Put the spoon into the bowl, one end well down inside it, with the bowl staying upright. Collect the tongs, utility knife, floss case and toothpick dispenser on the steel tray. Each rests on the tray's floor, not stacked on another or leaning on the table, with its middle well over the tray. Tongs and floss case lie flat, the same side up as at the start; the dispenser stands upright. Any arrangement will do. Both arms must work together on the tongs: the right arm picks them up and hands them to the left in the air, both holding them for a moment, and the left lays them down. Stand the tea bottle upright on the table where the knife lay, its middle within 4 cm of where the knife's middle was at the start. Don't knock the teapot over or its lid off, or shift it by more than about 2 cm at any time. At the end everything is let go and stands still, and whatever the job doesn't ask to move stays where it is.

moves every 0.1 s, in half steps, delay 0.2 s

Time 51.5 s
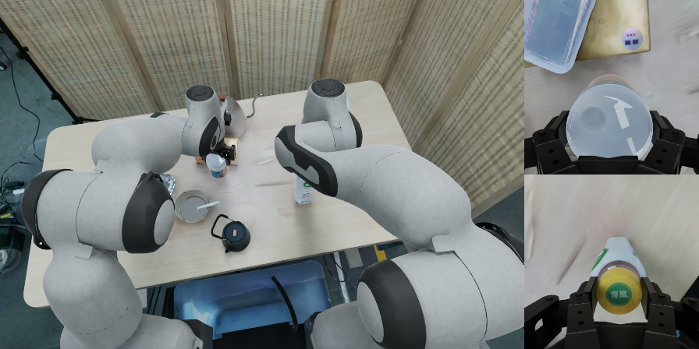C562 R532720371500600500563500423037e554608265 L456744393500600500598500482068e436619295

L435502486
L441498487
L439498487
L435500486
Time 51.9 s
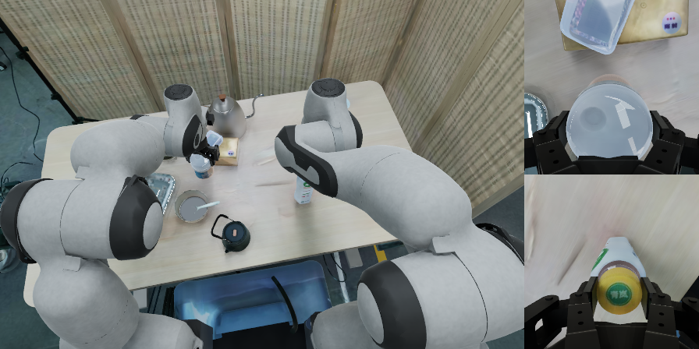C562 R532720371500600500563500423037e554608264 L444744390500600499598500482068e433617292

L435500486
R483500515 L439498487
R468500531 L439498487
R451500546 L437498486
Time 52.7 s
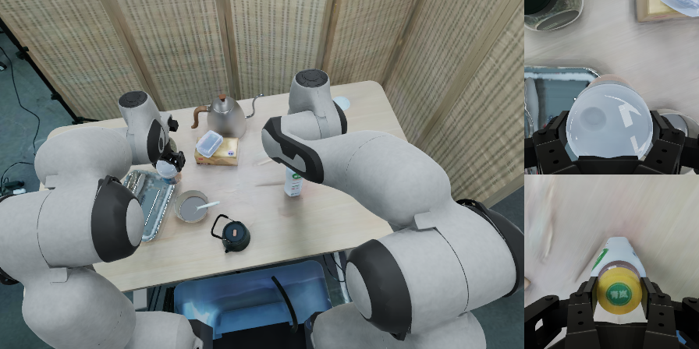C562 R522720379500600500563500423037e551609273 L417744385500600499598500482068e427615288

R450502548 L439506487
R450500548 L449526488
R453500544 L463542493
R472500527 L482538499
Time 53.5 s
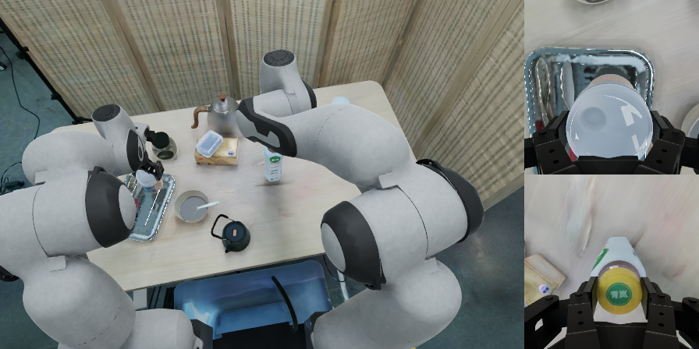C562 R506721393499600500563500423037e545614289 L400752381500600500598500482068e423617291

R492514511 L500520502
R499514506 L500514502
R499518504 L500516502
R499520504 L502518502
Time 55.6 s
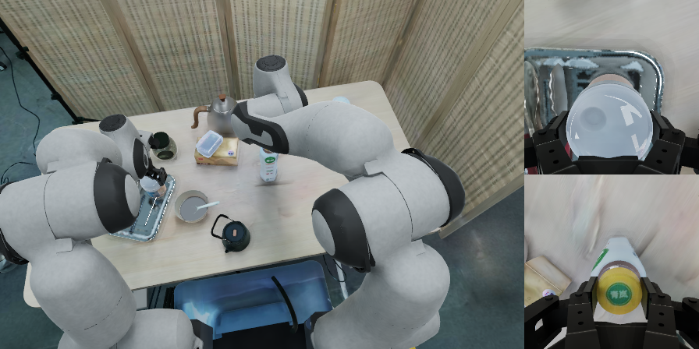C562 R502728397500600500563500423045e542616295 L400761381500600500598500482074e422621298

R500470498500500500515 L500472500
R501446496500500500506 L500450498
R512420492 L506418499
R523416488 L510406502
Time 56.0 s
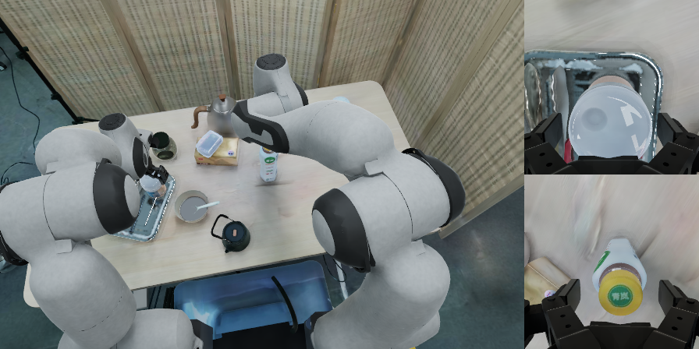C562 R502723397500600501563501423070e543615293 L400757382500600501598500482085e423619295

R541436485 L526428515498506500500
R550454483 L538456525498512502500
R555464480 L549488534498512502500
R551460479 L552496536498512502500
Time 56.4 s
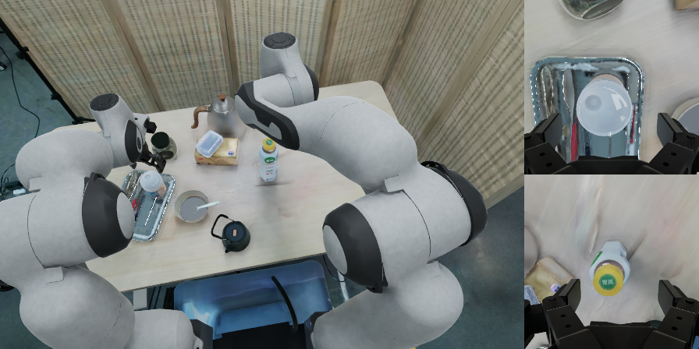C562 R509710396500600501563500422070e546613287 L404743384500600501598500479085e424615288

R551456479 L550498538498512500500
R551458479 L548498539500512500500
R546466482 L548498537500512500500
R538470483 L550498536498512500500
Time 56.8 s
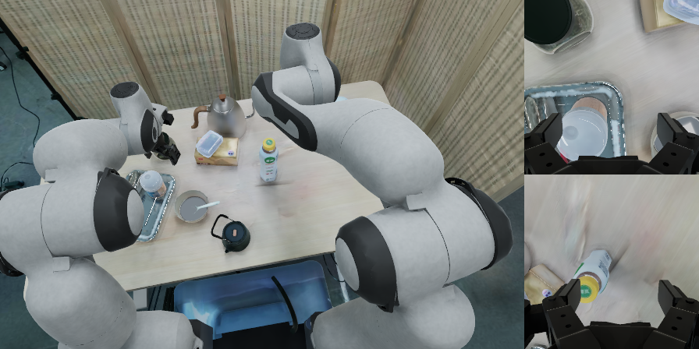C562 R520702393501600501563500422070e549610280 L415742392500600500595500470085e426617292

R516484489 L550498538498512502500
R501496492 L550498540500512502500
R495502495 L550500538500512502500
R496500497 L548498535498510502500
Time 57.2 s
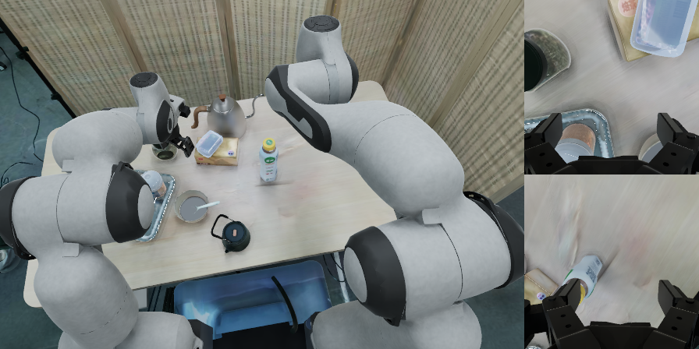C562 R527697391500600501563500423070e551609276 L427742402500600501591500459085e429621298

L546498539498512502500
R498498498 L546496537498512502500
R496498497 L527498521500506500500
R496498497 L521498516500504502500
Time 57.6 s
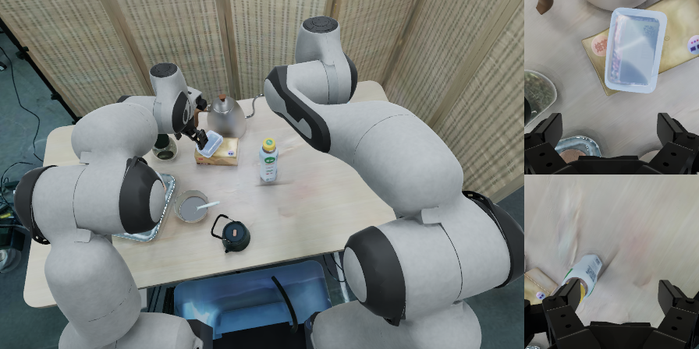C562 R526697391500600501563500423070e551609276 L438742410500600500587500452085e431624303

L519498518500506502500
L529498522500508502500
L521498516
L510496510498504502500
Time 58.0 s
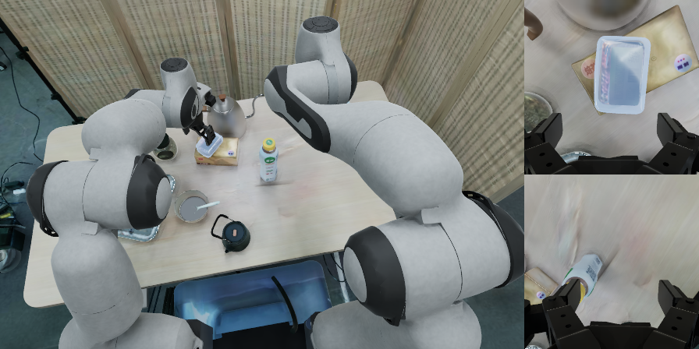C562 R526697391500600500563500423070e551609276 L443742414500600500585500448085e433627306

L509496508
L513498508
L511500508500502502500
L509498508
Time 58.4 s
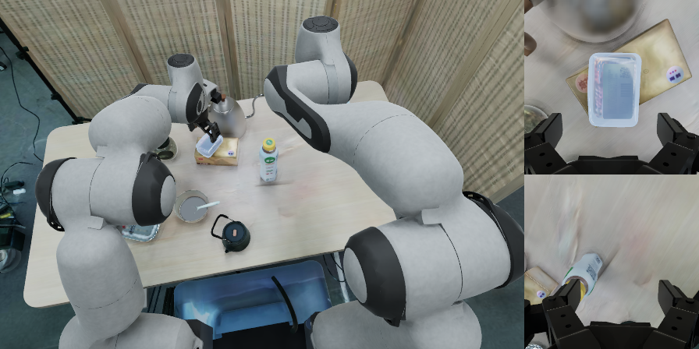C562 R526697391500600500563500423070e551609275 L446742416500600500584499446085e434628308

L509496508500504500500
L506496503
hold
L496498497
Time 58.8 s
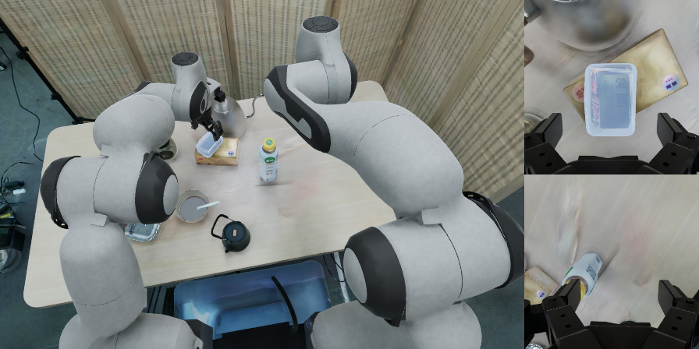C562 R526697391500600500563500423070e551609275 L448742418500600500583500444085e435630310

hold
hold
hold
hold
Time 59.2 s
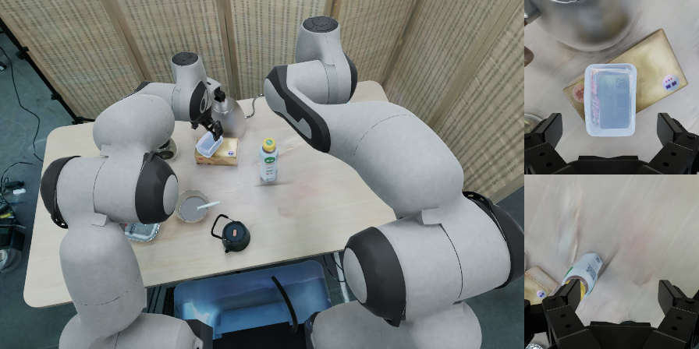C562 R526697391500600500563500423070e551609275 L448742418501600500583499444085e434630310

L500512498
L498528498
L500544500
L499550504
L500540502
L498532502
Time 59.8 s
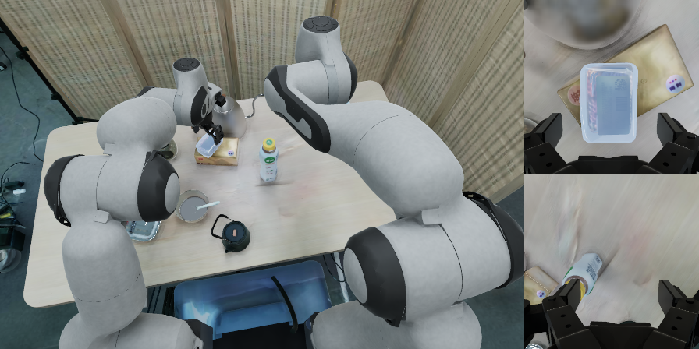C562 R526697391500600500563500423070e551609275 L448749417501600499583499444085e435632312

L498520502
L498516502
L500510502502500502460
L500506502502500502460
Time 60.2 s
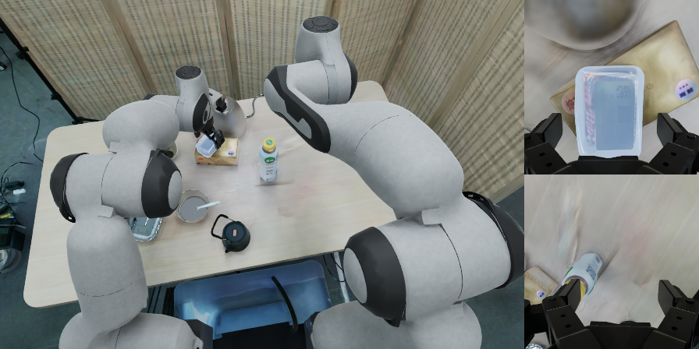C562 R526697391500600500563500423070e551609275 L448754417501600499583499444085e435634314

L500504502500500502460
L500502500500500500460
L498502502500500500460
L500502502500500500460
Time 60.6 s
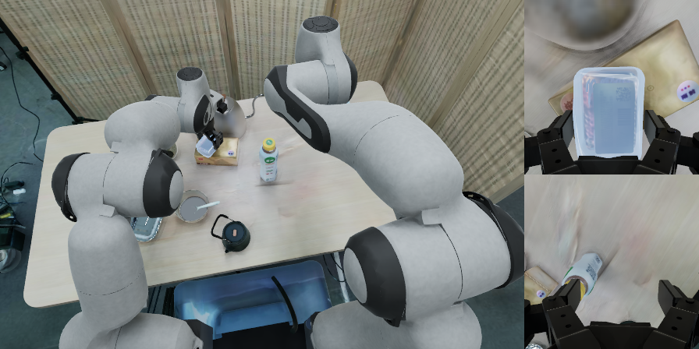C562 R526697391500600500563500423070e551609275 L448755417500600500583500444059e435634314

L500488502500500500460
L500476502500500500460
L500446500
L500426498
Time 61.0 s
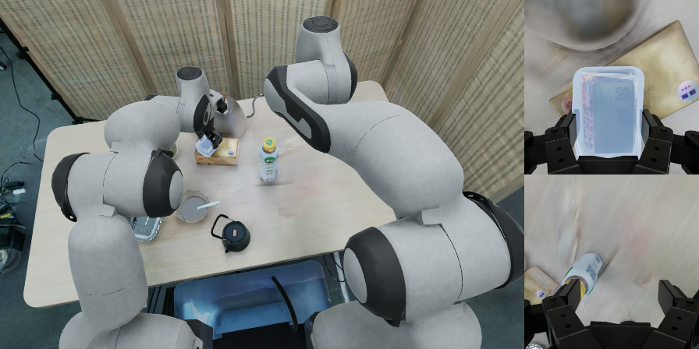C562 R526697391500600500563500423070e551609275 L448753418500600500583500444054e435633313

L500450498
L500486498
L500514500
L502508502
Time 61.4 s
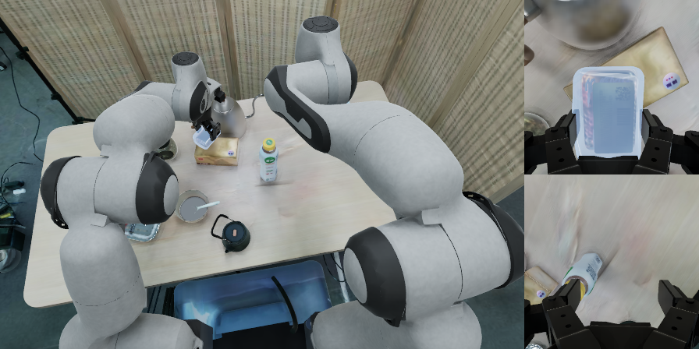C562 R526697391500600500563500423070e551609275 L447742417500600499583500444054e435630310

L500494500
L500496498
hold
hold
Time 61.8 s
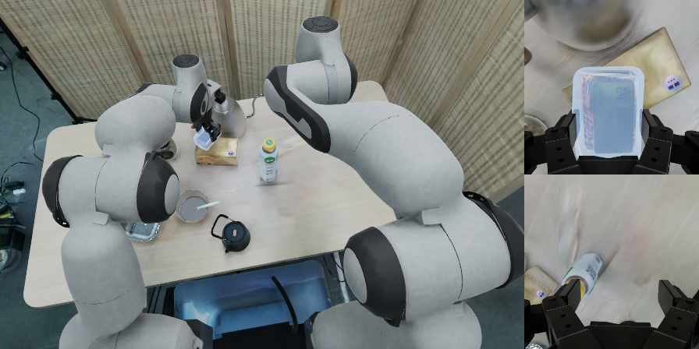C562 R526697391500600500563500423070e551609275 L448744418500600500583500444054e435630310

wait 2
L493482493
L486462485500498500490
L472464464500494500490
L461484448500490500490
L454506441500490500490
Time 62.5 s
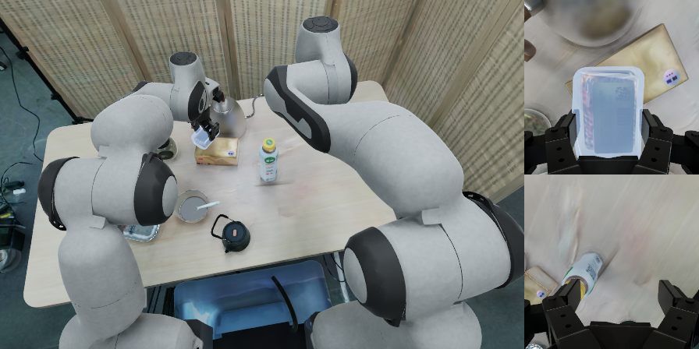C562 R526697391500600500563500423070e551609275 L445738415500600500584500446054e434627306

L457504445502492500490
L459496446502492500490
L459496446500490500490
L457500445500490500490
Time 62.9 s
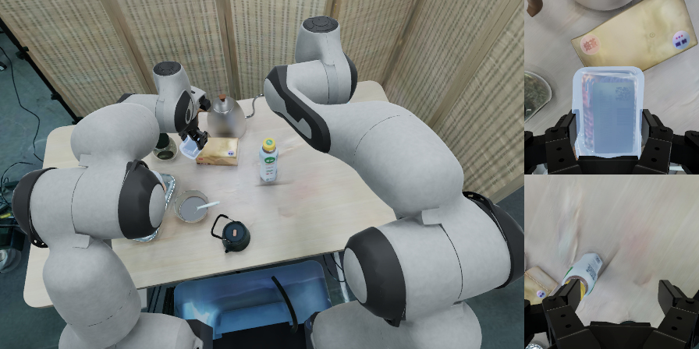C562 R526697391500600500563500423070e551609275 L436739403500600500588500452054e431621298

L457500447500492500490
L459498446502492500490
L457498445502492500490
L459500446502492500490
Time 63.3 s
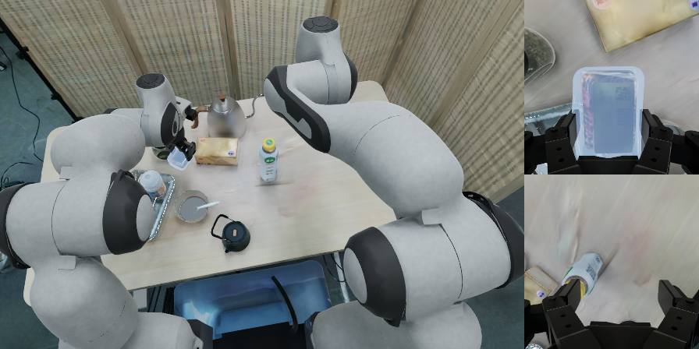C562 R526697391500600500563500423070e551609275 L427739392500600499591500458054e429616290

L459500446500492500490
L457498445500492500490
L457498447502492500490
L457498445502492500490
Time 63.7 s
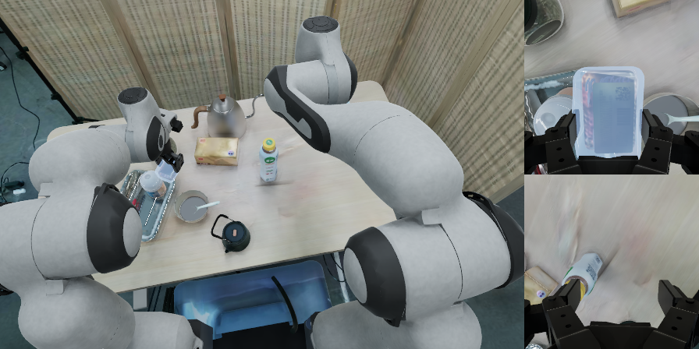C562 R526697391500600500563500423070e551609275 L418739381500600499593500464054e427613282

L457500445500492500490
L457500447500492500490
L457502447502492500490
L459510446502490502490
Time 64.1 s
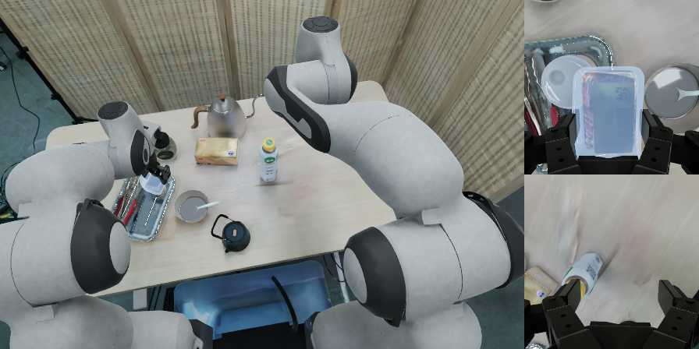C562 R526697391500600500563500423070e551609275 L409739370500600499595499470054e426610274

L459516448500490502490
L462528454500490502490
L465538459502492500490
L474552467
